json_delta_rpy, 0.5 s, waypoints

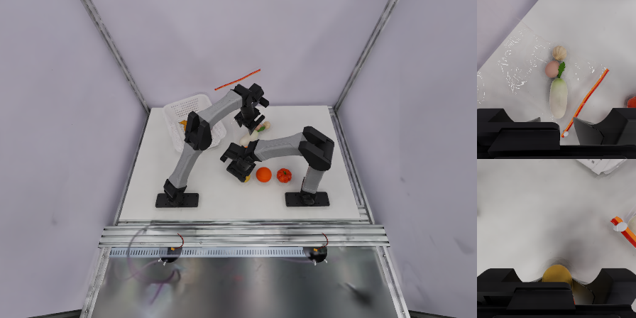R 112 -17 33, 16 26 -95, 84 -54 0, 54. L 339 -23 118, 18 -19 -96, -73 -69 -1, 70. Camera -339 -6 955, 51 2 -86, 0 -100 -2

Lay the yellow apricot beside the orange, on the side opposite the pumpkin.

{"right": {"position": {"x": 2.0, "y": 1.0, "z": 4.0}, "rotation": {"roll": 0.7, "pitch": -0.6, "yaw": -0.3}, "grip": 0.40}, "left": {"position": {"x": -1.1, "y": -1.1, "z": -11.2}, "rotation": {"roll": 1.1, "pitch": 1.1, "yaw": -0.5}}}
